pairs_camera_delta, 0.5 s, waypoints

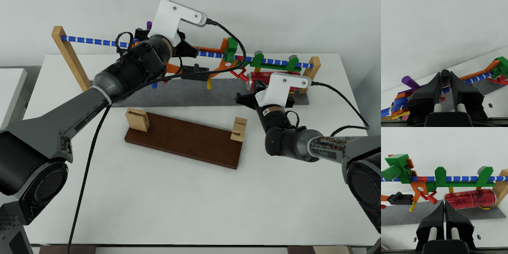R 176 -108 743, -6 -64 77, 99 8 14, 0. L -39 -222 686, 19 -49 85, 94 34 -2, 18. Camera 705, -1 -50 -87

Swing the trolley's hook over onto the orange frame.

R: position x=+0 y=+0 z=+0 rotation rx=+0.8 ry=-0.4 rz=+0.1 | L: position x=+0 y=+2 z=+4 rotation rx=-1.1 ry=-0.6 rz=-0.9 grip=-18
